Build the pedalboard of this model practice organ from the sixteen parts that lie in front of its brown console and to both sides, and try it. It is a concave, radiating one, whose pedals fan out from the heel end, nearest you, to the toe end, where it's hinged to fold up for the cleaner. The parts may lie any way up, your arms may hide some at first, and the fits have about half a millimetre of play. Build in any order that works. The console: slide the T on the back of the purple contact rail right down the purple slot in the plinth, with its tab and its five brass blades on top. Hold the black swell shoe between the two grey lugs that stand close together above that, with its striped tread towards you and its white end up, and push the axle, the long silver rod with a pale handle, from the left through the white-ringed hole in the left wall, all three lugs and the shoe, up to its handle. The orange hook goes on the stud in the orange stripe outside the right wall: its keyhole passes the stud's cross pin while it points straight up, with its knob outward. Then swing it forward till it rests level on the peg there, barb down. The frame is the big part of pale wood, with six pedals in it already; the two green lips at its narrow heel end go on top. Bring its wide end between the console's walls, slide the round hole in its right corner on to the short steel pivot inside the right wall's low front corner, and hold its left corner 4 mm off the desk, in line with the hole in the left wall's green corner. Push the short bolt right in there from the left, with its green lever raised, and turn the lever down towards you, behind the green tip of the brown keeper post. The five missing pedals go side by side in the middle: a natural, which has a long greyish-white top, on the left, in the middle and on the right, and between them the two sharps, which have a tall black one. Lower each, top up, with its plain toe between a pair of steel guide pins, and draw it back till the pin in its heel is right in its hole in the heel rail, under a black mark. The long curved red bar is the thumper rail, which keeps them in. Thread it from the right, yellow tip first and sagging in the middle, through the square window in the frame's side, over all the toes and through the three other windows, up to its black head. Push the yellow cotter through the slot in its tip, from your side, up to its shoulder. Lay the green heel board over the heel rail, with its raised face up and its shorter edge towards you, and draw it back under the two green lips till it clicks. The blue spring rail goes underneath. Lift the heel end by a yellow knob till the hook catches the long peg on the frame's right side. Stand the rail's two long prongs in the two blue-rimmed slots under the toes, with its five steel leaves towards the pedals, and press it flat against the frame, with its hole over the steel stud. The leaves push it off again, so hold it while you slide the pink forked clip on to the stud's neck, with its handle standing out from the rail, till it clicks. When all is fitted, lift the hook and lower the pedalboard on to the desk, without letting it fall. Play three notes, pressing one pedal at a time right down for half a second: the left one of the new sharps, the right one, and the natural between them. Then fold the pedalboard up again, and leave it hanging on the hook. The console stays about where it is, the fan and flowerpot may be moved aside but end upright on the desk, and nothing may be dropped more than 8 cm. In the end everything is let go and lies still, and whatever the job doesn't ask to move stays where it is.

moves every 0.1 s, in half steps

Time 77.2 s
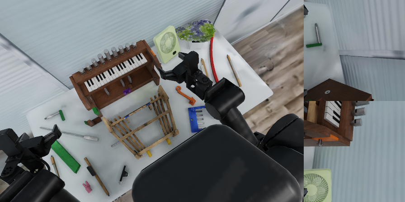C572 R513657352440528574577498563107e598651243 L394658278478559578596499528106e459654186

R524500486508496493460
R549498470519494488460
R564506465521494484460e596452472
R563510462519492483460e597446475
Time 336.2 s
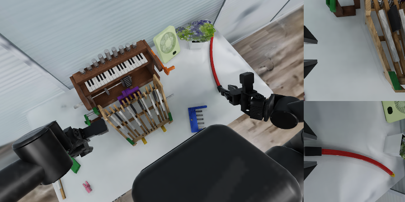C572 R592696333481572566595498530036e644584281 L431676260500600499544499410027e402576200

L430506469501536503500
L433508469500534500500
L429508471502534501500e500504427
L429510471502534501500e503514430
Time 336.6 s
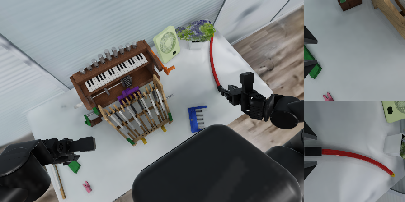C572 R592696333481572566595498530036e644584281 L418679253500600499516499401027e402574186

L433512471500534500500
L432512473501534503500
L434510474502534501500
L439512474502534501500
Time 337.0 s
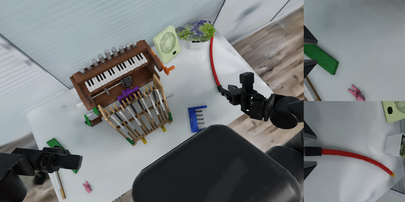C572 R593696333481572566595498530036e644584281 L408682247501600499491499400027e403575179

L437512478501534503500
L441512478501536503500
L443512479501536503500e500506504
L449512480499536502500e498504512
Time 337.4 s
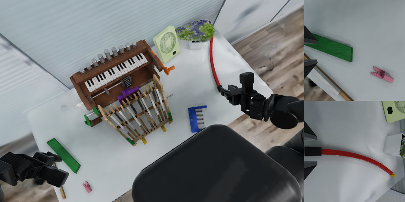C572 R593696333481572566595498530036e644584281 L397685241500600499461499408027e403576179

L453516482500536500500
L456516484500538500500
L461514484499536502500
L475506491499520502500
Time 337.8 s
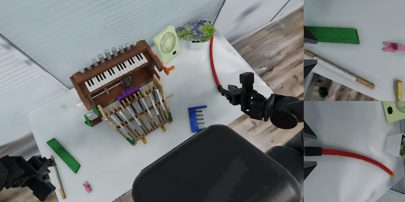C572 R593696333481572566595498530036e644584281 L390688238500600500439500421027e402575184

L479506493499520502500
L477510492501528503500
L481508494499522502500
L486506497500522500500
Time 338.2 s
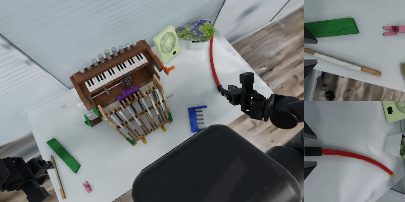C572 R593696333481572566595498530036e644584281 L387691236500600500426500432027e402575187

L486508497500524500500
L488506498499522502500
L489504499499514502500
L491504500500518500500
